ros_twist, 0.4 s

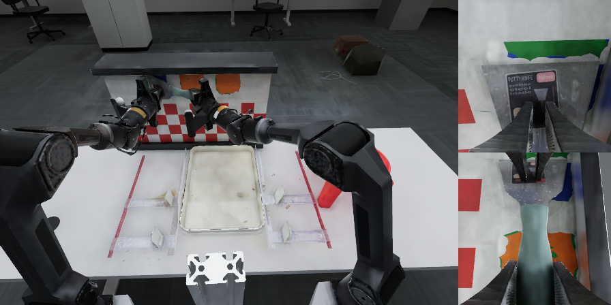R 497 72 284, 85 53 0, -1 1 100, 27. L 538 190 279, 97 -25 1, -1 0 100, 9. Camera -121 -4 637, 72 -4 -70, -5 -100 -1

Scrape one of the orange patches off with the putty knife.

right_twist: {linear: {x: 0.004, y: 0.049, z: -0.002}, angular: {x: 0.01, y: 0.00, z: -0.01}}
right_gripper: {position: 0.000}
left_twist: {linear: {x: -0.002, y: 0.057, z: -0.001}, angular: {x: 0.00, y: 0.00, z: 0.00}}
left_gripper: {position: 0.009}
